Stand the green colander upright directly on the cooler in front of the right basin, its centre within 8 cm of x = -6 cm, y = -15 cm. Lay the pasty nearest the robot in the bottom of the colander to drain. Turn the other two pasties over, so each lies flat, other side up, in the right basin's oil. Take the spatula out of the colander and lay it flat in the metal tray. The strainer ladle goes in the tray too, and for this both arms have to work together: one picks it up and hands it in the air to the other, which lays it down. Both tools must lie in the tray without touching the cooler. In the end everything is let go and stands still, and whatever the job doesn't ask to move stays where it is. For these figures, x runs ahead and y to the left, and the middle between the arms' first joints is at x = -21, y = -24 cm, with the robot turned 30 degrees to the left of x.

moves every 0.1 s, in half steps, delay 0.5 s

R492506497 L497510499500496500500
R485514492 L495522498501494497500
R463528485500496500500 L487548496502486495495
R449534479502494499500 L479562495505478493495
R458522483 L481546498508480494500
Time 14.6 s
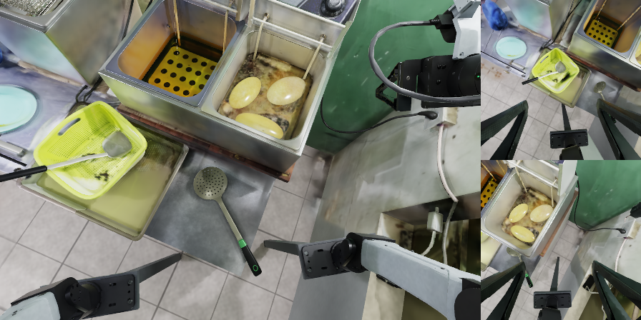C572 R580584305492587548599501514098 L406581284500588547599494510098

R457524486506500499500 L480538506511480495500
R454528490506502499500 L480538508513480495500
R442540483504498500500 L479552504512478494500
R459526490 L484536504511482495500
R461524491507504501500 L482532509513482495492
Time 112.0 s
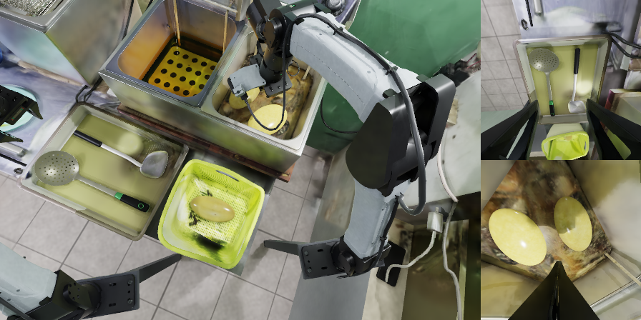C572 R524635344495599516459484590000 L376644311499600503542497591068

R495512498486660530500
R493512499486664530500
R494510501489666531500
R494510501489666531500
R495510503489668531500
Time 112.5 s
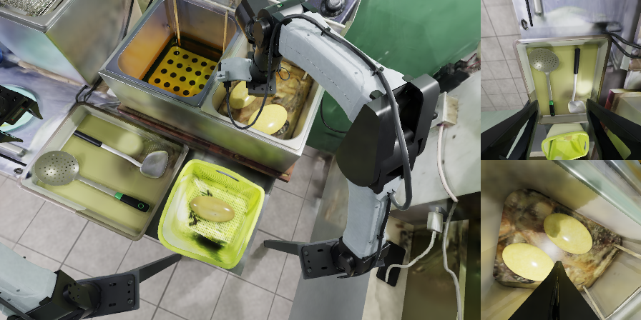C572 R522636342493599515515486598000 L376644311499600503542497591068

R494512501489668531500
R480510501490626523500
R467512501491582518500
R448510500492550515500
R438510498493536513500
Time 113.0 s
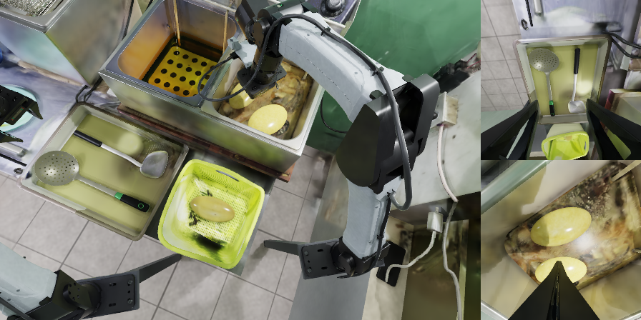C572 R522636338493598517591500542000 L376644311499600503542497591068

R440510497493528513500
R452510498494522510500
R463512499495518507500
R471510501494518505500
R474510502495516507500
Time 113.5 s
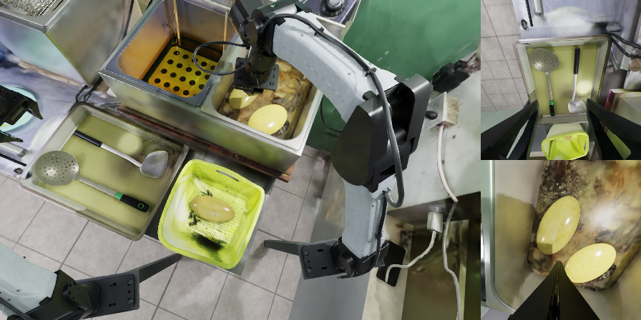C572 R515637336490598516599512488000 L376644311499600503542497591068

R476510501495516507500
R478512500495516507500
R476512501495516507500
R474512502495514507500
R481512503492520511500
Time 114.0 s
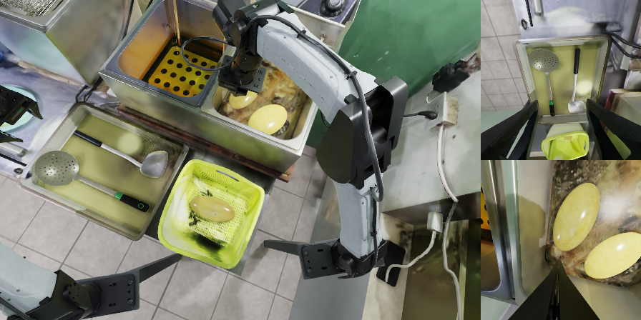C572 R507636336487598515596517477000 L376644311499600503542497591068

R487510505488528515500
R491510505491524514500
R491510505495516507500
R497512508497510504500
R500512509
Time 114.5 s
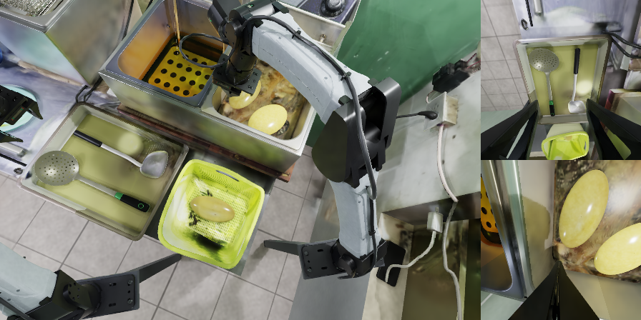C572 R503637335483598513592520468000 L376644311499600503542497591068

R500512509
R500512509
R500512509
R502512508
R503510505
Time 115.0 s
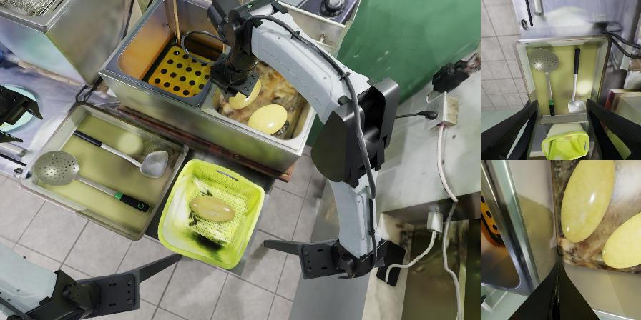C572 R501636334479597511588523459000 L376644311499600503542497591068

R503504505
hold
hold
hold
hold
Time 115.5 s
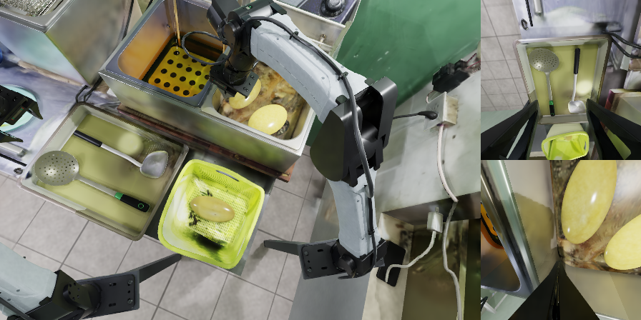C572 R501638334479597511588523458000 L376644311499600503542497591068

hold
R495510512
R490522523
R489546526
R494564519
R497568511
R498568505
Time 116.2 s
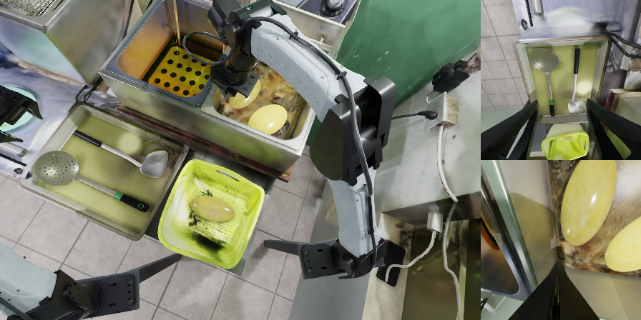C572 R501638335479597511588523458000 L376644311499600503542497591068

R497558504
R496548505
R495528507
R497520504
R505520502
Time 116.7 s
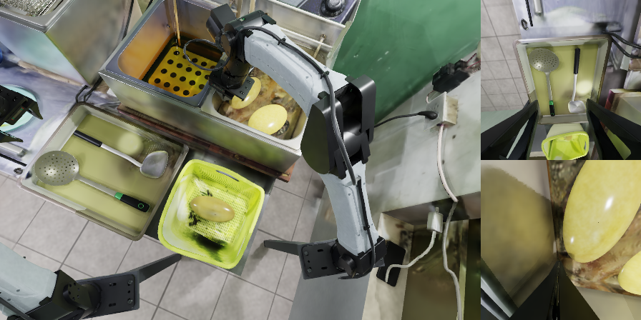C572 R500649338480597510587522457000 L376644311499600503542497591068

R513520503
R526522502
R539520502
R551520503
R561518500501498493500
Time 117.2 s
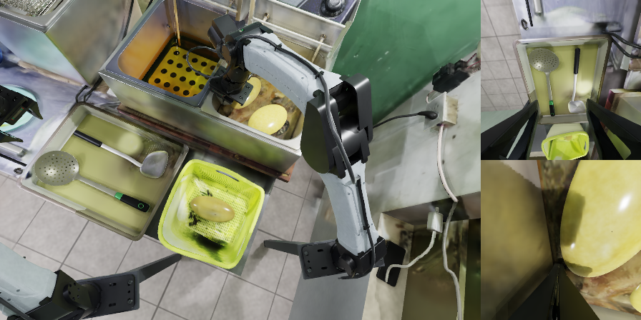C572 R499653338478597510587524457000 L376644311499600503542497591068

R567516499500498491500
R569512498499498489500
R563504499502498490500
R552494500503498492500
R540494495503498492500
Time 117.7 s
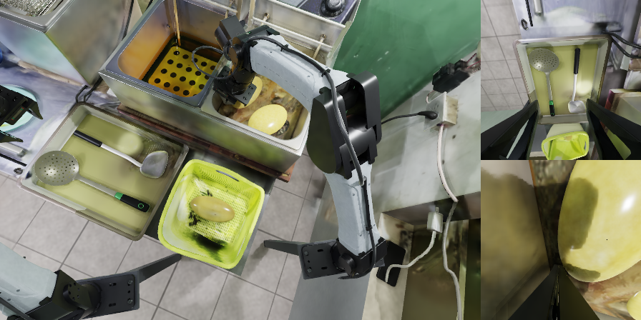C572 R502654340474596512586528458000 L376644311499600503542497591068

R534494496503498492500
R520482494503498492500
R508470494503498492500
R508442494504498491500
R506412499508496494500
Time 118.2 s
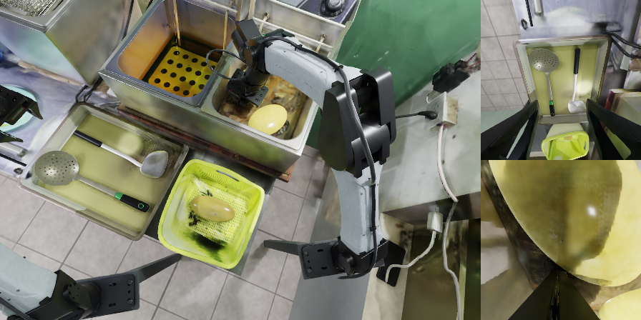C572 R510656340475596510586527457000 L376644311499600503542497591068

R503414501518486495500
R502424499528478497500
R507440496538468496514
R511454499545464495509
R511460508551462494522
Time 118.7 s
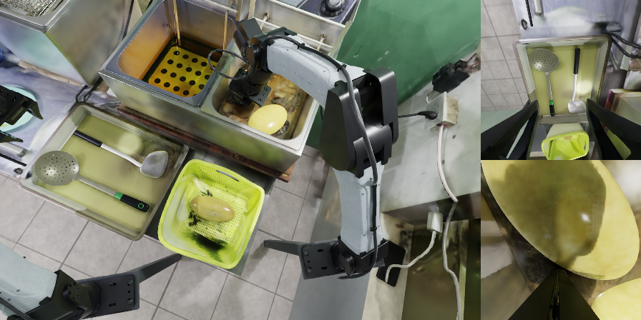C572 R512654340478597509587524457000 L376644311499600503542497591068

R511458517556460496516
R513454520560460494529
R515450524562458493520
R516448530563460492530
R516448530561462491520
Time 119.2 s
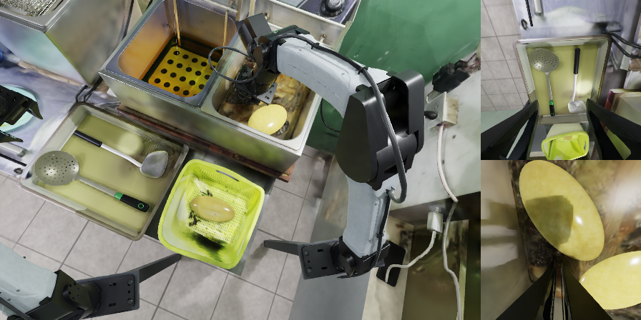C572 R516650337479596519593526473016 L376644311499600503542497591068

R510452529548472493510
R511454526544476493520
R512454528542478494520
R515454520543480491510
R510452520538484494500
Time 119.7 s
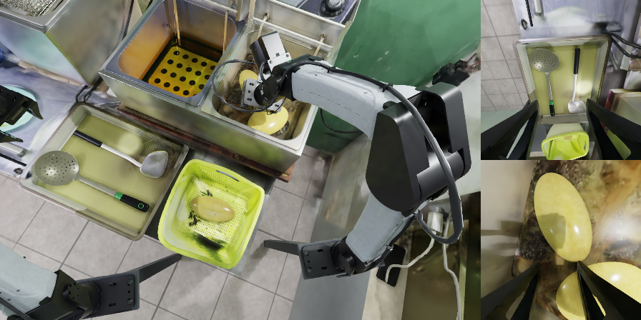C572 R521650337475589538597525503064 L376644311499600503542497591068

R510452520541482492514
R511452521546478492514
R512454519543480491507
R506452521546480490500
R499448525552478487500
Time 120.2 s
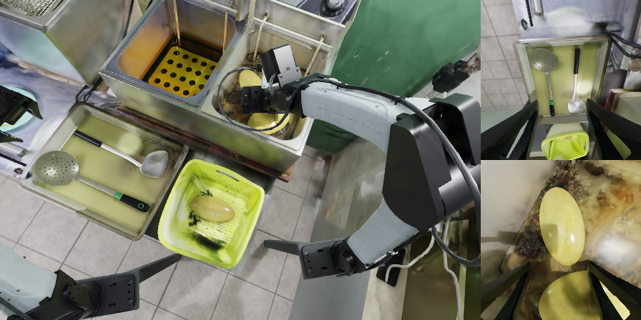C572 R525650338474583549596519519084 L376644311499600503542497591068

R496450522545482491500
R492448520534488496500
R490446521527494500500
R492450515521496502500
R492456511517498502500
